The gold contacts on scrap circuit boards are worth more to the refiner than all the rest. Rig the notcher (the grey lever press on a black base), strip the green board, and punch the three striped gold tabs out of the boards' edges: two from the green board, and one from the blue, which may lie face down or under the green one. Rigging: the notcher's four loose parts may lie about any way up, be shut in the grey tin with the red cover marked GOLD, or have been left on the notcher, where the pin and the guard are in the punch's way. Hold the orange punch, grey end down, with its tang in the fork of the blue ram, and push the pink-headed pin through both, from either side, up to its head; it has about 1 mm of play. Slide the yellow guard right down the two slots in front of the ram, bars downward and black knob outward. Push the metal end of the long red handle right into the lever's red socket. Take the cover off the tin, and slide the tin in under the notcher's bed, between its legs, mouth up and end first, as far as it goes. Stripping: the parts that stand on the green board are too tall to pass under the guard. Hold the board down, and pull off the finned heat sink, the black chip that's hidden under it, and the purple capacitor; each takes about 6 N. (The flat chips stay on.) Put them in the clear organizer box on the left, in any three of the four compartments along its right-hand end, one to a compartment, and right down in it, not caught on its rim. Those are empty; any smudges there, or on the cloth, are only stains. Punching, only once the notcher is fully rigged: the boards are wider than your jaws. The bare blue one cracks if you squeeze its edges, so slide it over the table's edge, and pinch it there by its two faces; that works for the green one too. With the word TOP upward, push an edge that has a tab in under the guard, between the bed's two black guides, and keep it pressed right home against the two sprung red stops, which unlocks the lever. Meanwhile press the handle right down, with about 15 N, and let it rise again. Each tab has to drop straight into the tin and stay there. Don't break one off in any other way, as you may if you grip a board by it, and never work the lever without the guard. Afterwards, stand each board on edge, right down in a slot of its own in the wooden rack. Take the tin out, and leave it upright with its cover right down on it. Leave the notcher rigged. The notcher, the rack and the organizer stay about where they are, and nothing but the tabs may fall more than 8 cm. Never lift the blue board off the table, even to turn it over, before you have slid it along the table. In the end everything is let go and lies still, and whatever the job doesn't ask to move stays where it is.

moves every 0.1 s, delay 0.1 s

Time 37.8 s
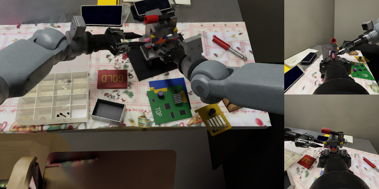C562 R523689401469552579593500537047e609600299 L503686400588533535537501407030e421614299

R509502482496495496500 L477512492502498493500
R511508481494493493500 L475511494505498490500
R516507483493493492500 L465522493504496490500
R517507479491491491500 L477512499502497494500
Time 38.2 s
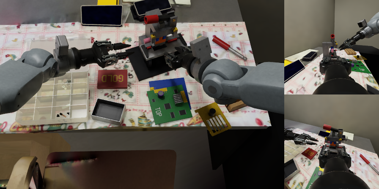C562 R527689394467559574590496543043e614596295 L496690396591522536537500407030e416621295

R521509476490490490500e513489487 L489501504
R522509476490490489500e512490487 L496494507
R521509475490490489500 L498497504
R520508476490490490500 L498498504
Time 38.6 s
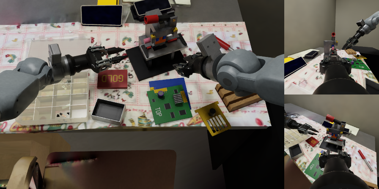C562 R535693383468576557581491558043e618590290 L491694395591517538539499408030e415627293

R522509476490490489500 L497498504
R524509477490490489500 L497498504
R523509477490490489500 L498498503
R523510477490490489500e481472504 L498498503e501495502
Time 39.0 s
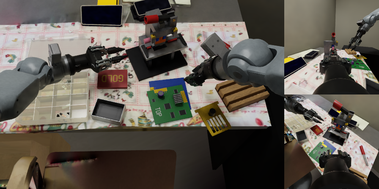C562 R543697372473588539569489572043e618583288 L491694395591517538539499408030e415627294

R522509477490490489500e475469507 L498498503
R525508479490490488500 L498500502
R525509478490490488500 L498500502
R515506488494494493500e477482506 L498499502
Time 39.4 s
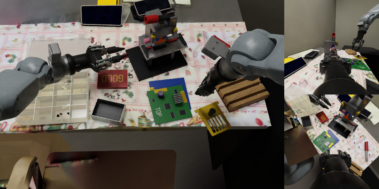C562 R550701363481595523557492582043e611574290 L491693395591517538539499408030e415626294

R512505489495495494500e473480507 L498499503
R516506486494493492500 L497499503
R516506486494494493500 L497499502
R510504492496497496500e477487505 L497499503
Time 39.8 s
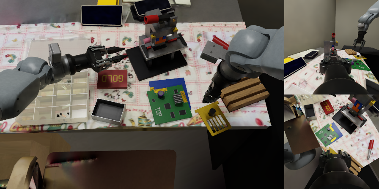C562 R556703356490599511546495589043e601567293 L491693395591517538539499408030e415626294

R508503494497497496500e473485505 L497499503
R510503493497496495500 L497499503
R509504493497497496500 L497499503
R507503494498498497500e480492503 L497499503
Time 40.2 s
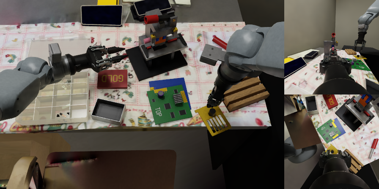C562 R559704353495600505542497591043e593564295 L491693395591517538539499408030e415626294

R506503494498498497500e477491504 L497499503
R508502494497497497500 L497500503
R507503493497497497500 L498500502
R507503495498498497500
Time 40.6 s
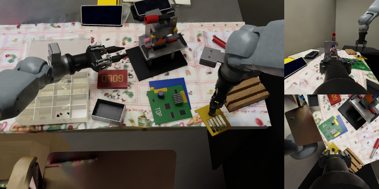C562 R561705350498600502538499592043e587561296 L490693395591517539539499408030e415626294

R504503496e488497502
R503503497e490498502
R502502499
hold
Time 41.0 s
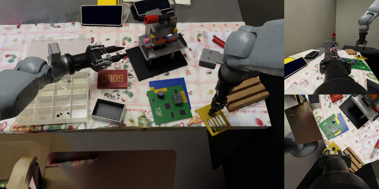C562 R562706349500600500537500593043e584561297 L490693396591517539540499408030e415626294

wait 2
R501510500
R501518501
R501515499
R500513500
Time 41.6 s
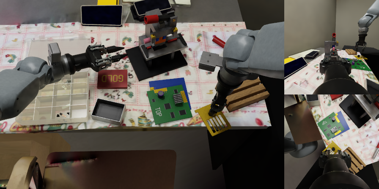C562 R563710349501600500537500593043e584563298 L490693396591517539540499408030e415626294

R500513501
R500510499
R499508500500501500500
R499508501
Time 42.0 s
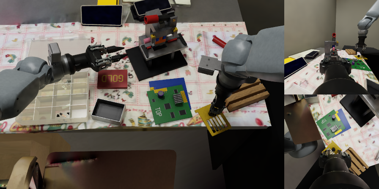C562 R563714350501600500537499593043e584566300 L490693396591517539540499408030e415626294

R500509499
R500505499
R499505500e495502502
R499507500e495503503
